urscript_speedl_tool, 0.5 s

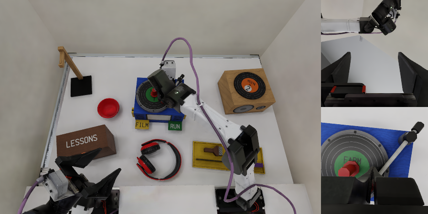R 36 735 402, -3 71 70, 100 -2 6, 0. L -146 555 75, 63 -16 76, -73 21 65, 88. Camera 887, 2 91 41, 100 -2 0

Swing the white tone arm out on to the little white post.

speedl(in_tool([-0.024, 0.048, -0.021, 0.00, 0.00, 0.00]), a=5) # right
rq_move(255) # right
speedl(in_tool([0.000, 0.000, 0.000, 0.00, 0.00, 0.00]), a=5) # left
rq_move(2) # left
